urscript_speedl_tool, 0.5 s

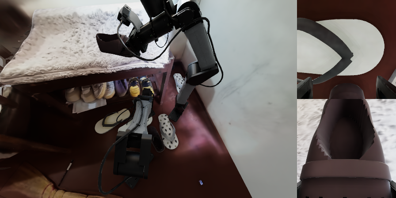R -87 262 404, -81 56 14, 17 -1 99, 74. L -20 664 257, -5 100 7, 85 0 53, 72. Camera 750, 1 86 52, 100 -1 0

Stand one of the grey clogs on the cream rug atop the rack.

speedl(in_tool([-0.001, 0.000, -0.001, 0.00, 0.00, 0.00]), a=5) # right
rq_move(171) # right
speedl(in_tool([0.000, 0.000, 0.000, 0.00, 0.00, 0.00]), a=5) # left
rq_move(69) # left
